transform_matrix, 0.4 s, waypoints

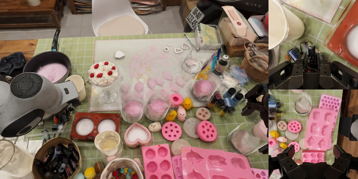R 322 -296 299, -4 -1 -100, -100 -2 4, 85. L 549 252 41, 29 4 -96, -88 -39 -28, 26. Camera 186 0 721, 54 -4 -84, -7 -100 0
right matrix: 0.020 -0.999 -0.043 0.322 -1.000 -0.020 -0.008 -0.296 0.007 0.043 -0.999 0.299; gripper: 0.085
left matrix: 0.387 -0.877 0.286 0.549 -0.919 -0.391 0.043 0.252 0.074 -0.279 -0.957 0.041; gripper: 0.026

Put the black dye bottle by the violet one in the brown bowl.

left matrix: 0.386 -0.876 0.289 0.554 -0.919 -0.391 0.041 0.252 0.077 -0.282 -0.956 0.031
